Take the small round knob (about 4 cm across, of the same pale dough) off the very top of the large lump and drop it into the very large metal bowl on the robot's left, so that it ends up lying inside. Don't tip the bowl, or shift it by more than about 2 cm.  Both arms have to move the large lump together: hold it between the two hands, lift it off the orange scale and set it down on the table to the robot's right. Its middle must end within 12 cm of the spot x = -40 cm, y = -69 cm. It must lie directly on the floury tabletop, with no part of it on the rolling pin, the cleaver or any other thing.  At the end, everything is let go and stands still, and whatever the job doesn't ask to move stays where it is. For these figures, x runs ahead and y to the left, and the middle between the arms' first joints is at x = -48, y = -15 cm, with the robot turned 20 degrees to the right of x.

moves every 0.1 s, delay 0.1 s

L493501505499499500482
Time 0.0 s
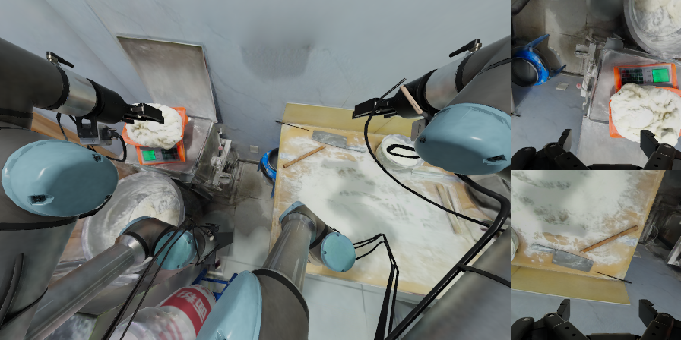C567 R583588329500587550400501498088 L417591326499588547400500499088

L487502509499498500482
L472505520498495500482
L460507529497493500490
L444510540495491499495
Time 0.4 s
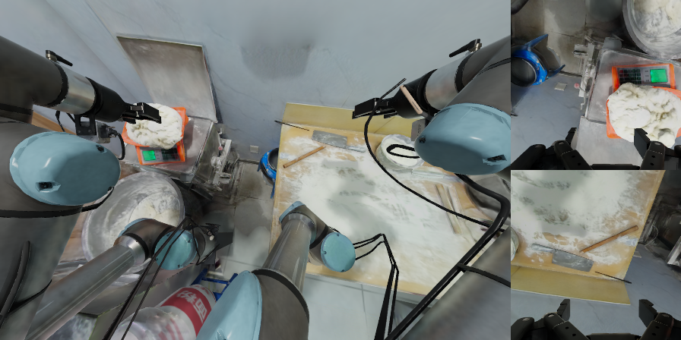C567 R583588329500587550400501498088 L414592328499589546400500497072

L432512549494489499500
L424514554494488499500
L420515557494487499500
L423515554494488499500
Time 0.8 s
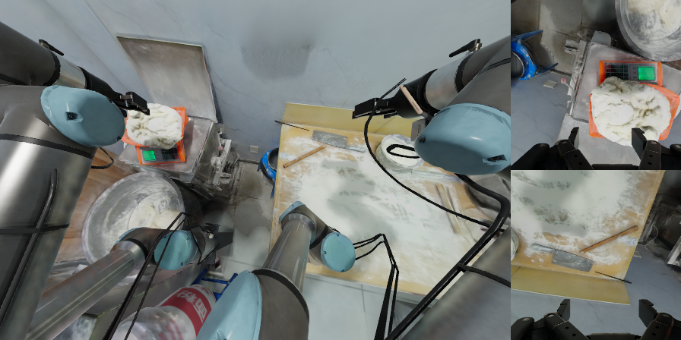C567 R583588329500587550400501498088 L399594339495591541401500488070

L427514551494489499500
L437512543495490499500
L445510538496491499500
L457508529497493500500
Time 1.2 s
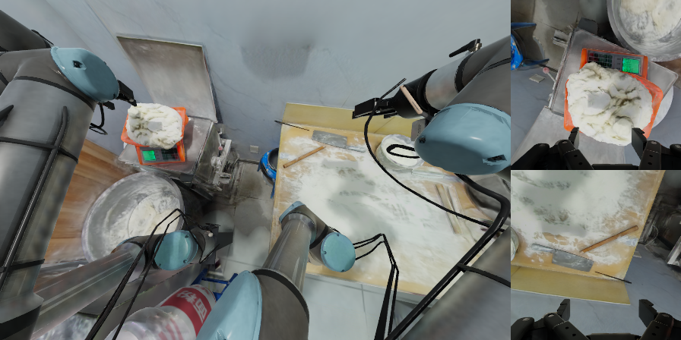C567 R583588329500587550400501498088 L382598351492593536402500479070

L467506523497495500500
L478504515498497500500
L487502509
L493502505
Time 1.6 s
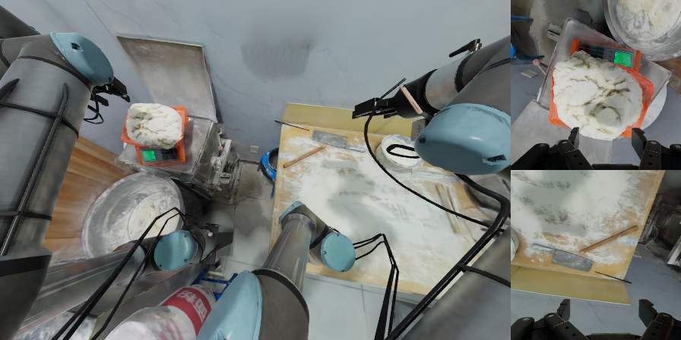C567 R583588329500587550400501498088 L373599357491594533403500474070

L496501502
L498501501
hold
hold
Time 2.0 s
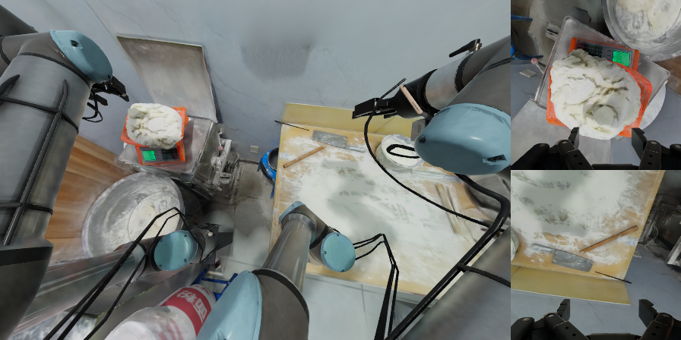C567 R583588329500587550400501498088 L372600358491594533404500474070

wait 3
L500506502
L499513505
L497526509500499500500
L495537513
L494542514500498500500
L494544515
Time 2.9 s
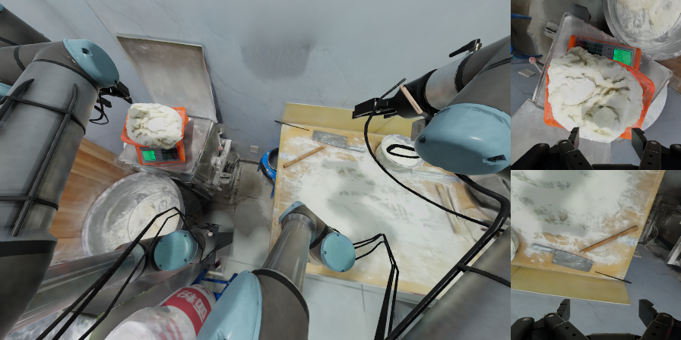C567 R583588329500587550400501498088 L371605360491594533404500473070

L495540513500497500500
L495536512
L496529509
L497523507
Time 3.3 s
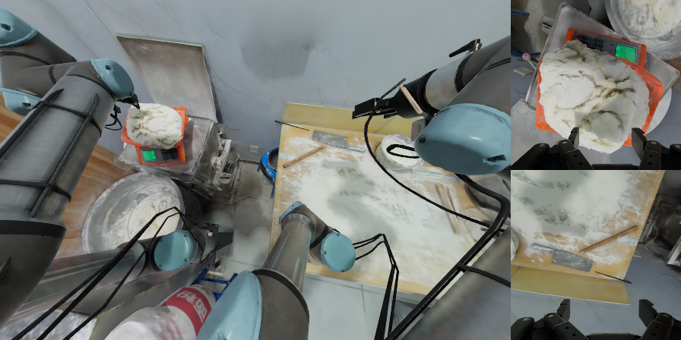C567 R583588329500587550400501498088 L370614363490594533404500472070

L498516505
L499510503
L499506501
L499503501
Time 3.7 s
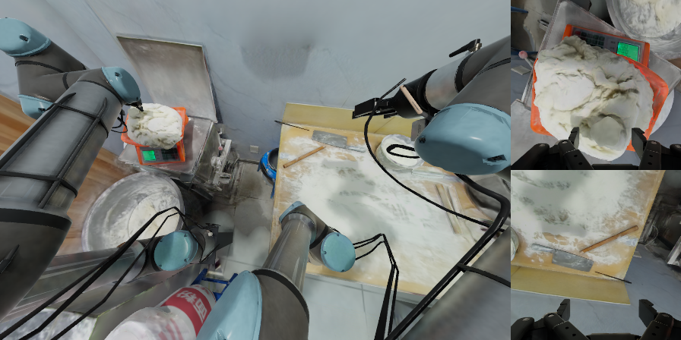C567 R583588329500587550400501498088 L369619364490594533404500471070

L499502500
hold
L500501500500500500460
L500500500500500500460
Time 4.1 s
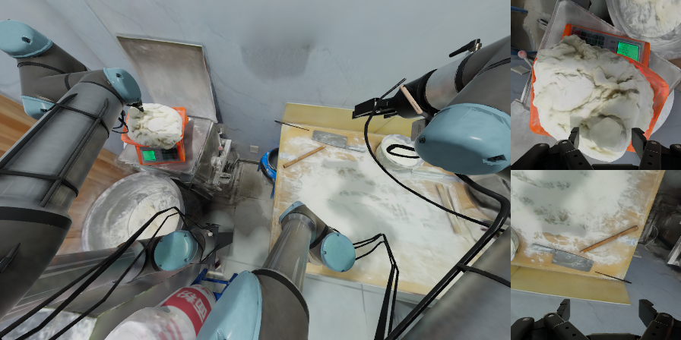C567 R583588329500587550400501498088 L369619365490594533404500471070

L500500500500500500460
hold
L500499500500500500460
L500499500500500500460
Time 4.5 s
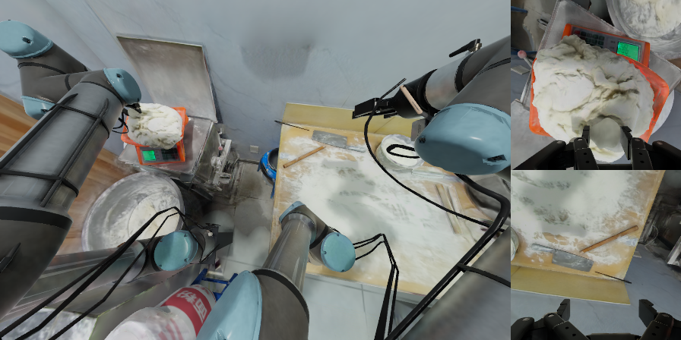C567 R583588329500587550400501498088 L369619365490594533404500471038

L500499499500500500466
L500499499500500500466
L500499499500500500466
hold
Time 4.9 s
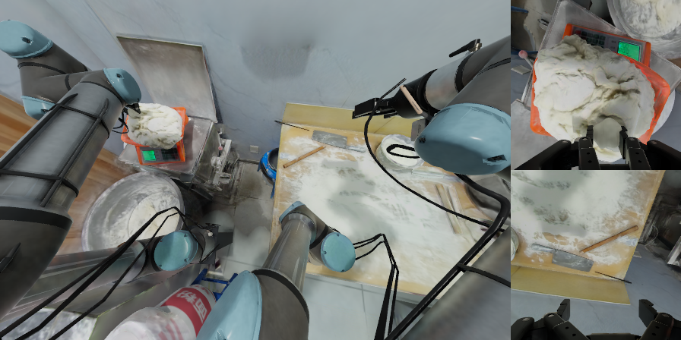C567 R583588329500587550400501498088 L369619365490594533404500471034

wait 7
L500491499
L500482499
L496467491
L492454483
L481464461500498500490
L472479441499496499490
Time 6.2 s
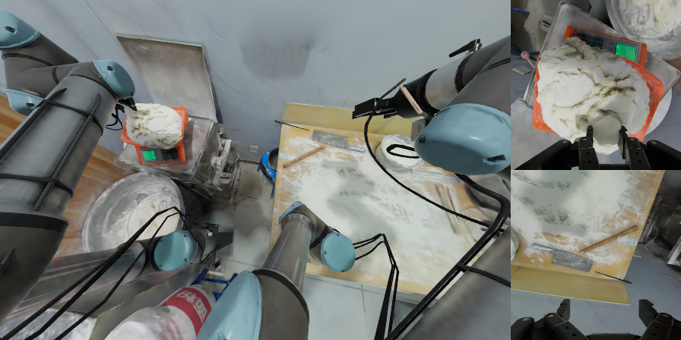C567 R583588329500587550400501498088 L368614363490594532404500471033

L465495424498493499490
L461508413497491498490
L459515408496489498490
L458518405496488497490
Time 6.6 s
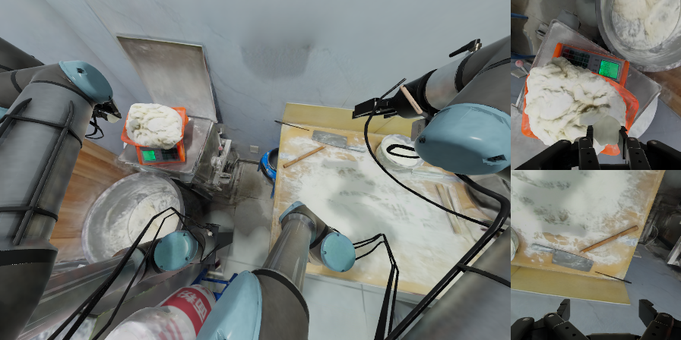C567 R583588329500587550400501498088 L360611346489595530406501466033

L458525406495488497490
L459530407495488497490
L461540411495487497490
L462549414495487497490
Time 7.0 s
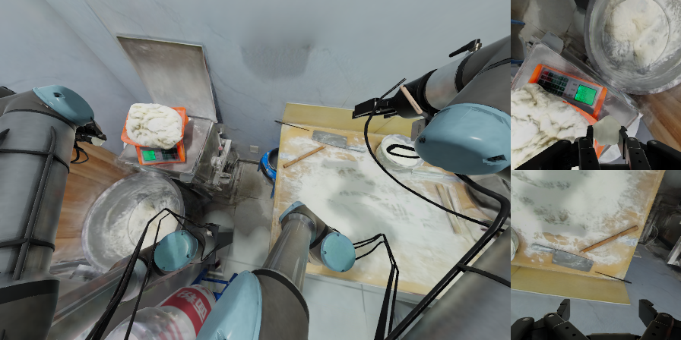C567 R583588329500587550400501498088 L350617324489596526410501456033

L465559421496487497490
L468568427496487497490
L472576435496487497490
L474583441496487497490
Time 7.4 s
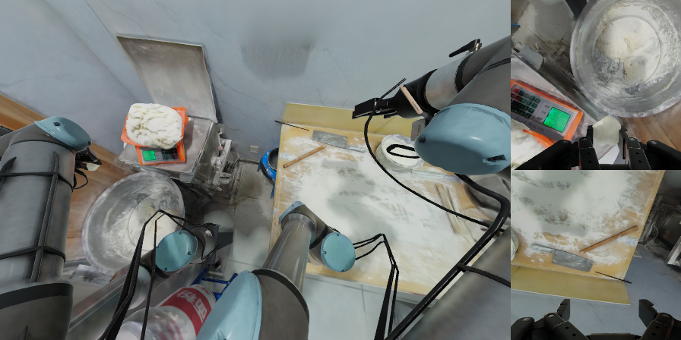C567 R583588329500587550400501498088 L341630304489597520416501447033

L478590448495487496490
L480594454495487496490
L483597460495487497490
L485599465495487497490
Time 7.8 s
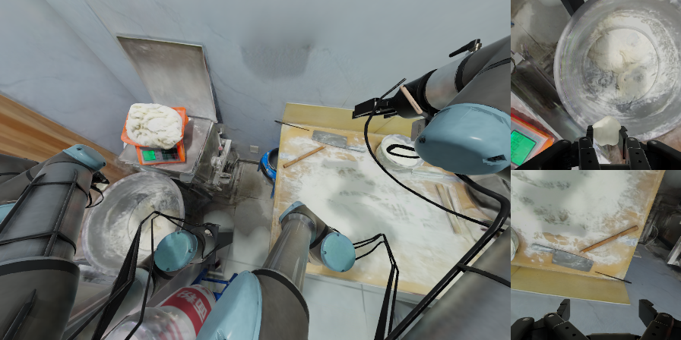C567 R583588329500587550400501498088 L336651291490598516422502438033

L488600469495488497490
L490601473495488497490
L492595477496488497490
L493589479496489497490
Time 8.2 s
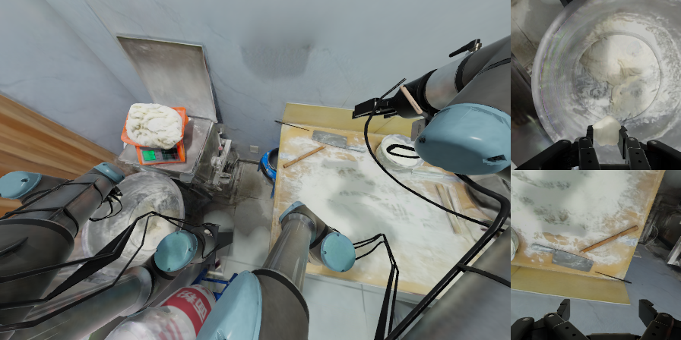C567 R583588329500587550400501498088 L332676284491599510429501430033

L494577483497492498490
L495567485498494499490
L496552489499497499490
L497540491
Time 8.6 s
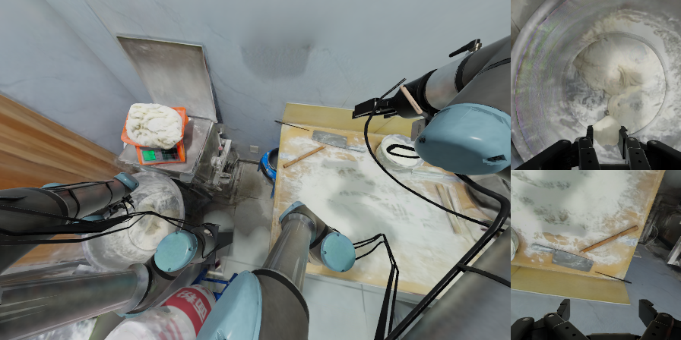C567 R583588329500587550400501498088 L331695279492599507435500424033

L498526494
L499516497
L499508499
L500504500
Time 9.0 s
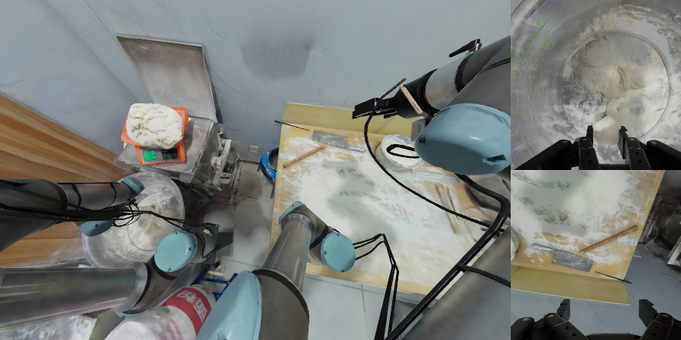C567 R583588329500587550400501498088 L330703278492599507435500424033

hold
hold
hold
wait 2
R492503501500498500500 L500500500500500500522
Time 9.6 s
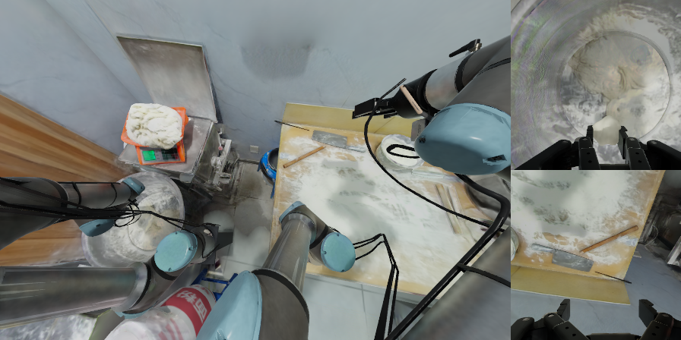C567 R583588329500587550400501498088 L330704278493599507435500424033

R485505503500496500500 L500500500500500500522
R468511506499492500500 L500500500500500500522
R454515508499488499500 L500500500500500500522
R436521511498483499500 L500491501500499500519
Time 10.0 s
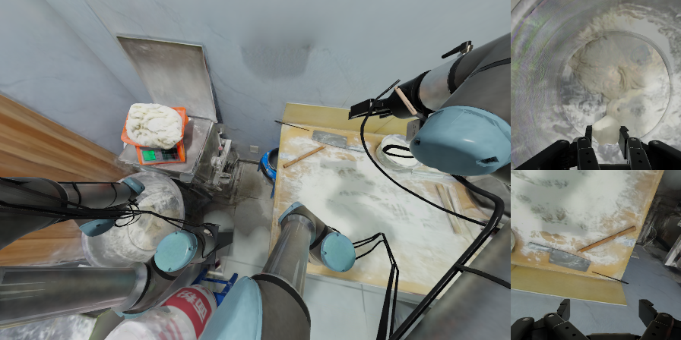C567 R579589329499587549400501495088 L330704278493599507435500424044

R423526513498480499500 L500482503
R413530514498478499500 L500463507499497499500
R407532515498476498500 L500446511499495498500
R404532515498475498500 L500427515498494497500
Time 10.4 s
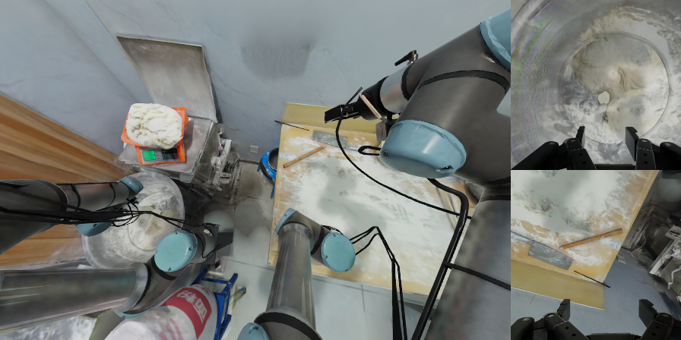C567 R562594332492588547402502479088 L330700278493600506436500423055

R403533515498475498500 L500413517498492497500
R402533515498475498500 L501404522498492496500
R402533515498475499500 L502398526497491496500
R401533515498475499500 L503398534497491496500
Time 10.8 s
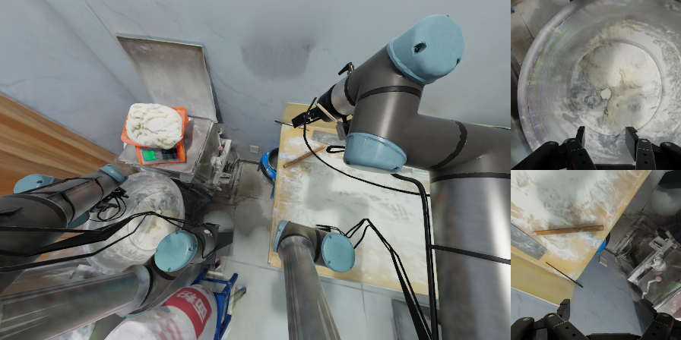C567 R539602336484589543409503459088 L330681282496600504441501419055

R401533515498475499500 L504398540497491496500
R401534515498475498500 L504403549498491496500
R401533515498475498500 L504407557498491496500
R402532515498475498500 L505416567498491496500
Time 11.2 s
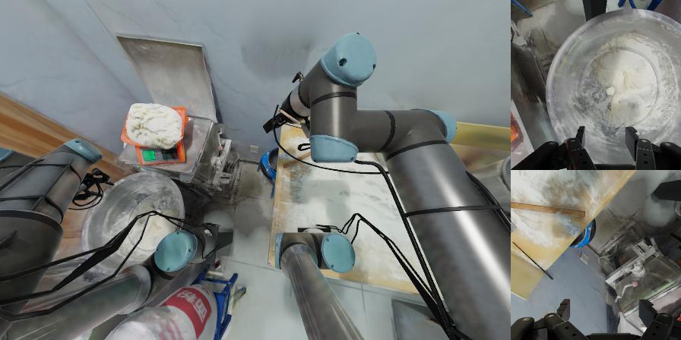C567 R515610339476590537419503441088 L330657292499600502447501415055

R402532515498475498500 L505423575498491495500
R402532515498474499500 L506435584497491495500
R402532516498474499500 L506444590497491495500
R401532516498474499500 L507456596497491495500
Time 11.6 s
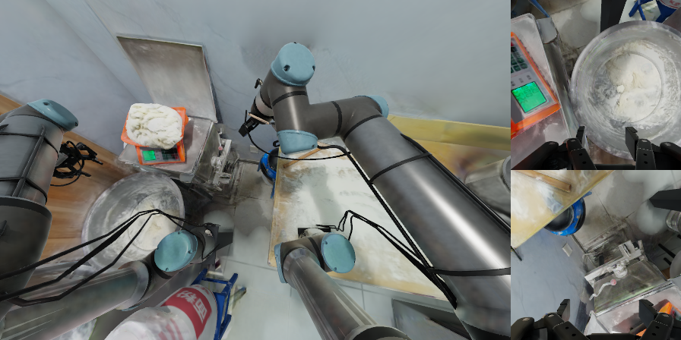C567 R492618343470591530434503425088 L331638309503600500454501411055

R401532516498474499500 L507465601497491496500
R401533515498475499500 L507476604497491496500
R401533515498475498500 L507484606497491496500
R401533515498475498500 L507492606497491495500
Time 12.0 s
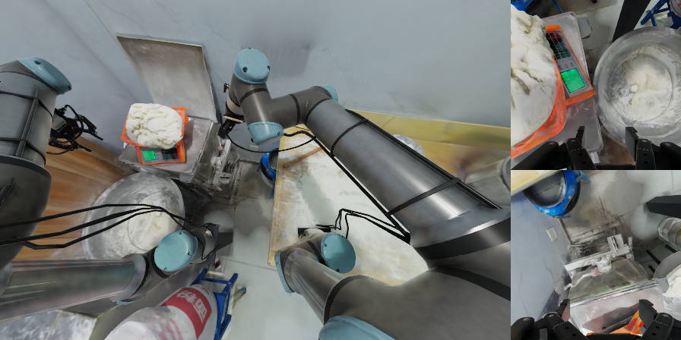C567 R468626346466592521451502413088 L332629333507600498461501408055

R401533515498475498500 L507498606497491495500
R403533515498475499500 L507501600498492496500
R404533514498476499500 L506503594498493496500
R411531513498482499500 L505503581498495497500
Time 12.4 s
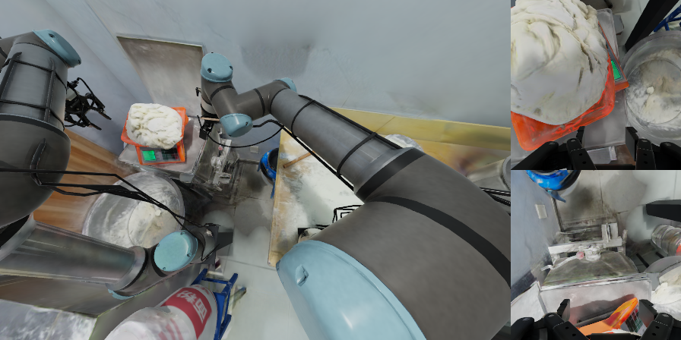C567 R444633350464592512471501404088 L333628358511599496468500405055

R417528513499488499500 L505503570499496498500
R429524511499493500500 L504503554
R439521510500496500500 L503502542
R453517507 L502502528
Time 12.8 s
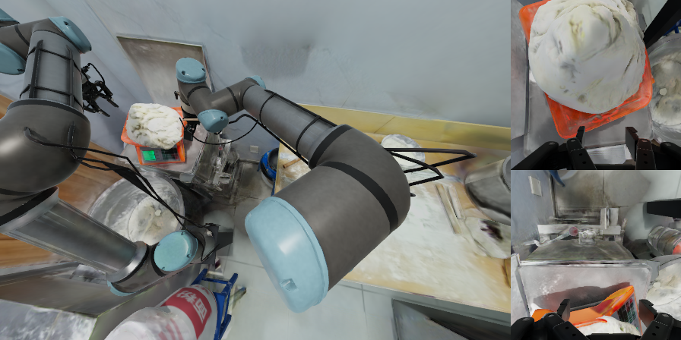C567 R424640353463593507483500402088 L333629376513599496471500404055

R463513506 L502501517
R475508504 L501500509
R485505503 L501500505
R492503502 L501500502
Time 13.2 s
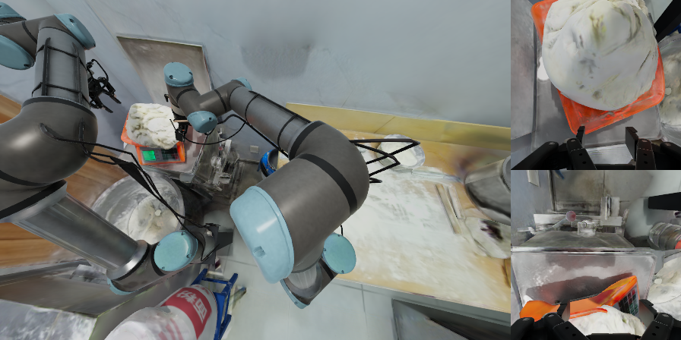C567 R415644354463593506484500401088 L333629381513599496472500404055

R496501501
R498501501
hold
hold
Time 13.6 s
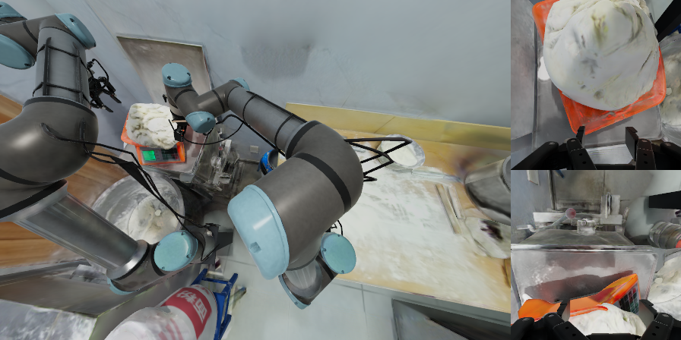C567 R413644354463593506484500401088 L334629381513599496472500404055

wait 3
R499504499 L501505500500500500460
R498508499499501500500 L503509500500500500460
R497515498 L505518500500501500460
R496522498 L507524500
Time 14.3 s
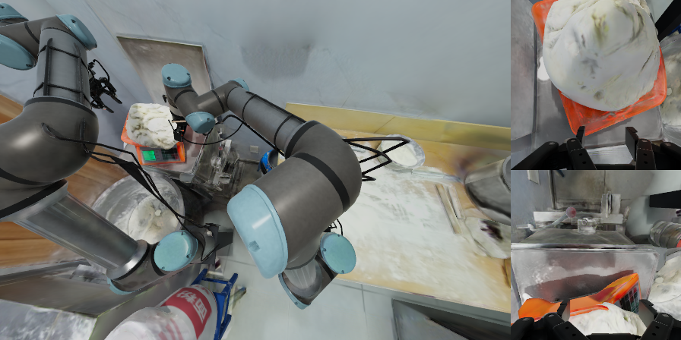C567 R413645355463593506484500401088 L334630381513599496472500404049

R494526498499502500500 L507527499500501500460
R492527498 L506528499500501500471
R491524499 L505526499500501500484
R490521500 L504524499500501500485
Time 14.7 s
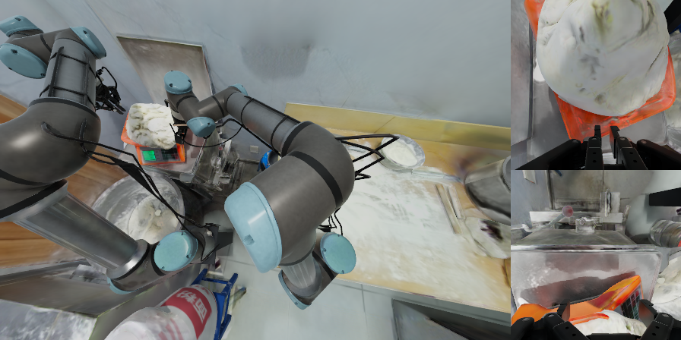C567 R411650354463593506482500402088 L336637381513599495471499404010

R491516500 L503519499501501500495
R492512500 L502514500
R493507501 L504509499
R495504501 L506504498
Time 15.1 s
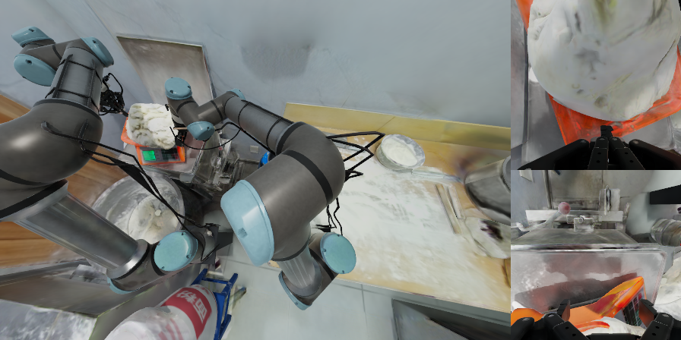C567 R409654354463593506482499402088 L336642381513599495470499405000

R496502501 L509501497
R496501501 L510500497
R497500501 L510499497
R497500500 L510498496
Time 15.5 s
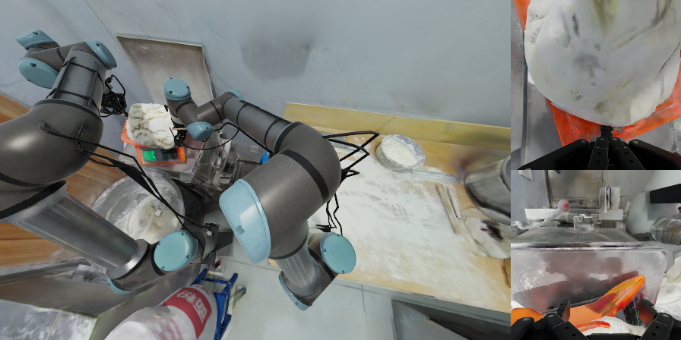C567 R408655355463593506482499402088 L338643381513599496470500405000

R497500500 L511499496
R498501500 L512499496
R498501500 L511499497
L510499497
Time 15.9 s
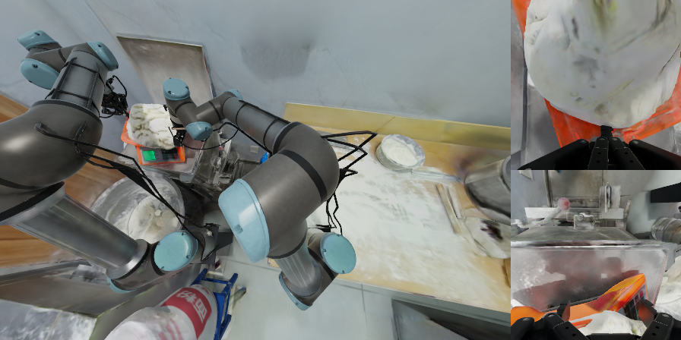C567 R407655355463593506482499402088 L340643380513599496470500405000

L508499498
R499500500 L507499498
L505499499
L504499499
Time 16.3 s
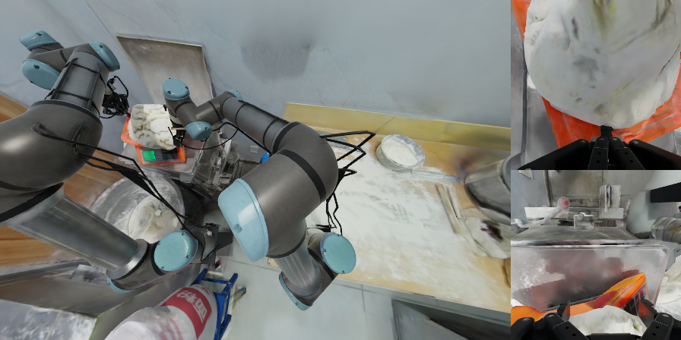C567 R407655355463593506482499402088 L341643379513599496470500405000

L504499500
L503499500
L503499500
L503499500
L503499500
L503499500
L503499499
L504499499
R499500500 L505499499
R498500500 L506499499
R497500501 L506499499
R496500501 L506499498
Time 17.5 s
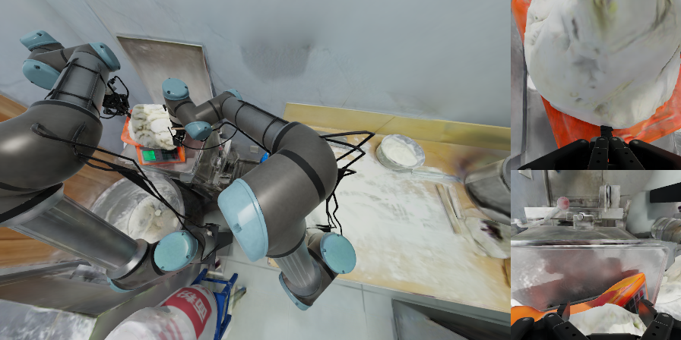C567 R407655355463593506482499402088 L342643379513599496470500405000

R496499501 L506499498
R496500501 L506500498
R496499501 L505500498
R496499501 L505500499
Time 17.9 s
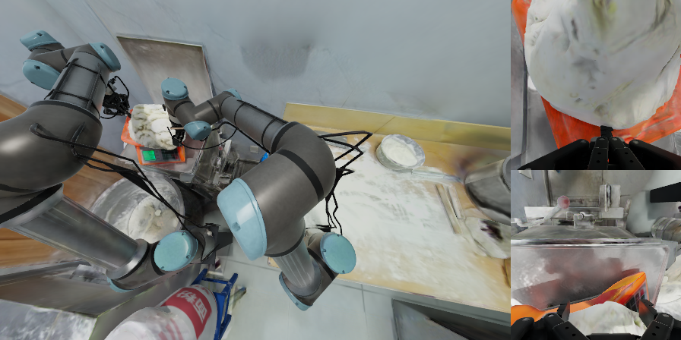C567 R406655355463593506482499402088 L342643379512599496470500405000

R497499501 L505500499
R497499501 L505500499
R497499501 L505500499
R497498501 L505500499
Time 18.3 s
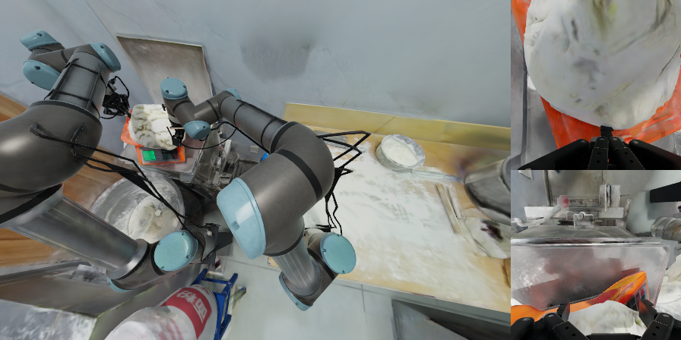C567 R406655355464593506482499402088 L342643379512599496470500405000

R497498500 L505499499
R497498500 L505499499
R497498500 L505499499
R497498500 L505499499
R497498500 L505499499
R497498500 L505499499
R498498500 L505499499
R498498500 L505499499
R497498500 L506499499
R497498500 L506499499
R497498500 L506499499
R497498500 L507499499
R497497500 L508498498
R498496500 L509497498
R498494500 L509495498
R499492499 L509494498
R499489499 L509491498
R498486499 L509489498
R498481499 L509485498
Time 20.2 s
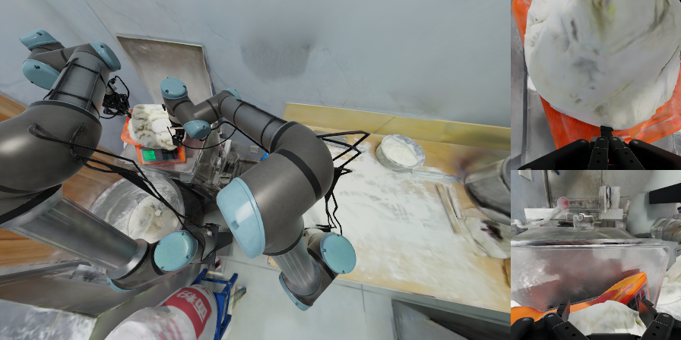C567 R406656355464593506481499402088 L343642379512599496470500404000

R497478500 L508483499
R497475501 L508480499
R497473501 L508479499
R497471501 L508478499
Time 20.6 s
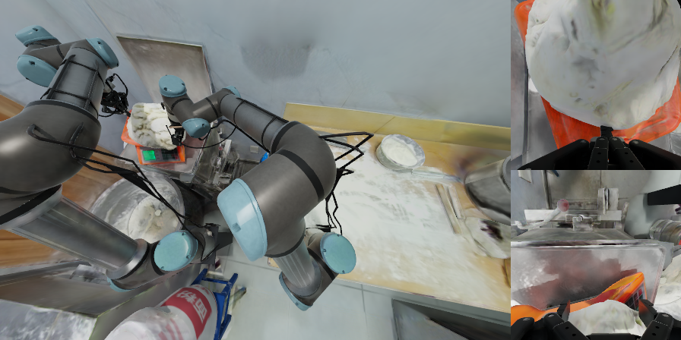C567 R407653355465594505481498402088 L343640378512599496470500405000

R498471501 L508477499
R498471501 L508477499
R498470501 L508477499
R498471501 L507478499
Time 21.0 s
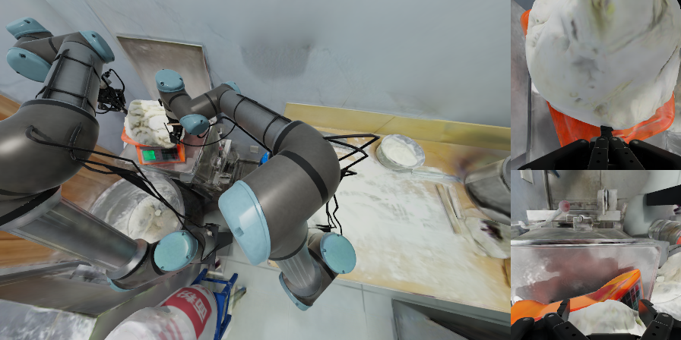C567 R407649354465594505482498402088 L344635378512599496470500404000

R498472501 L507479499
R498477502 L507484500
R497481502 L507488500
R497485502 L506491500
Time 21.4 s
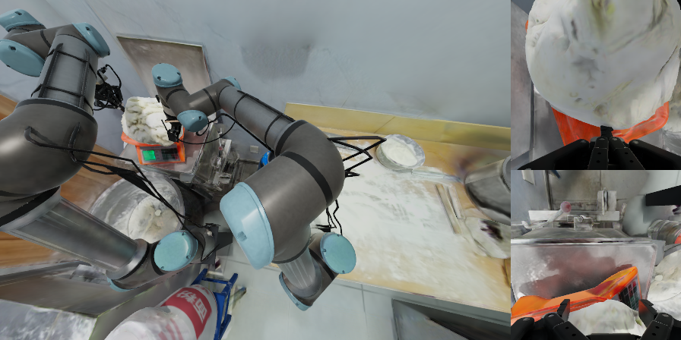C567 R408645354465594505482498402088 L344631378512599496470499405000

R497487502 L506493500
R497488502 L506494500
R497489501 L506495500
R496489501 L505495500
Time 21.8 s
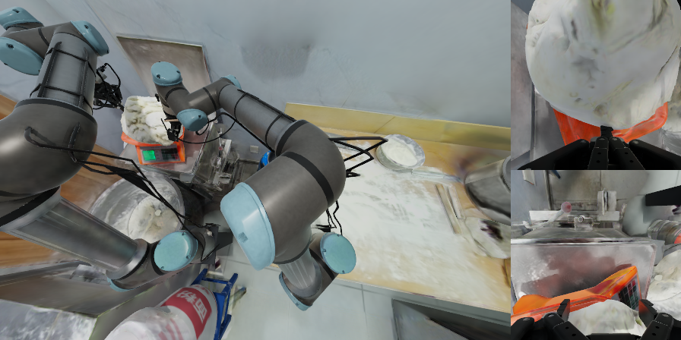C567 R408644354465594505482498402088 L344631378512599496470499405000

R496489501 L505496500
R496490501 L505496500
R496490501 L505496500
R496490501 L505496500
R496490501 L505496500
R498489501 L509495499
R500488501 L512494498
R505487500 L518493497
R511487499 L523493496
R515486498 L527493495
R517486497 L529493495
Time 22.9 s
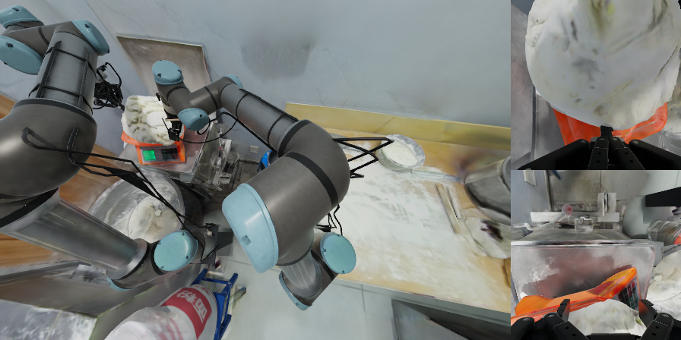C567 R410643354465594505482498402088 L347630378512599496470500404000

R518486497 L530493495
R519486497 L531493495
R519486497502500502500 L531493495
R518486498502500502500 L530493496
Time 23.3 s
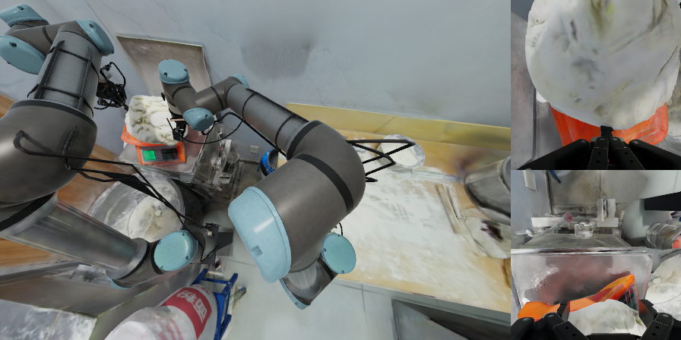C567 R415642353465594505481498402088 L352629377512599496470499404000

R518487498502500502500 L530494496
R519488499502500502500 L530495497
R519490499502500503500 L530495497
R520490499502500503500 L530496497
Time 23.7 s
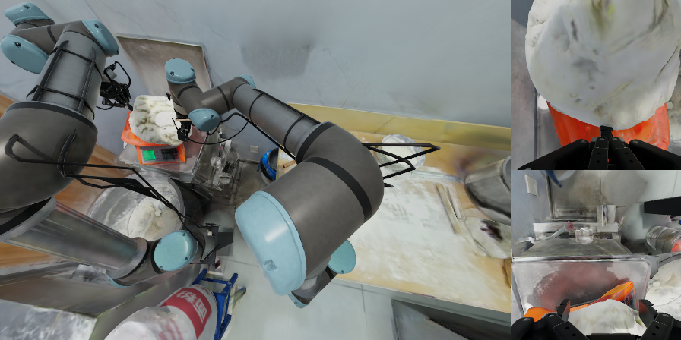C567 R421641352466594505481498402088 L358628376512599496470499404000

R520491499502500503500 L530496497
R520491499502500502500 L530497497
R520491499 L530497497
R519491499 L530497497
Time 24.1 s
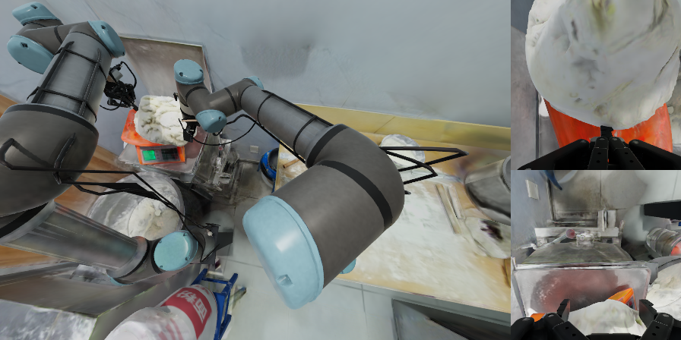C567 R427641352465594505481498402088 L363628375512599496470499405000

R519491500 L530497497
R519491500 L530497497
R519491500501499503500 L530497497
R519491500502499503500 L531497497
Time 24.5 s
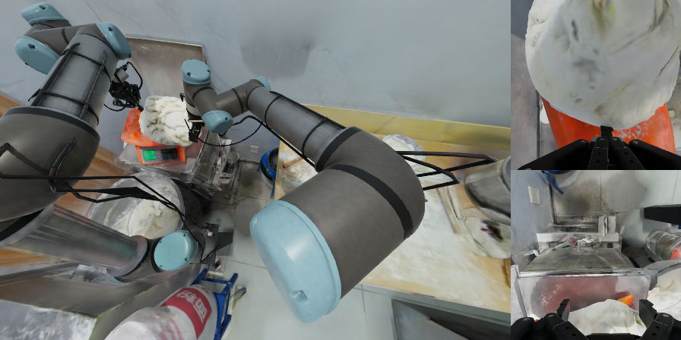C567 R432641351466594505481499402088 L369628375512599496470499404000

R519491499502499503500 L531497497
R519491499502500503500 L531497497
R519491499 L531497497
R519491499 L530497497
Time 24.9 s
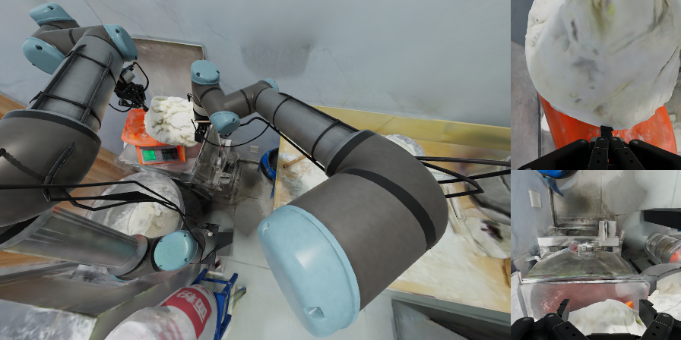C567 R438641351465594505481498402088 L375628374512599496470499404000

R519491499 L530497497
R519492499 L530497497
R519492500 L530498496500501498500
R520492500 L530498496
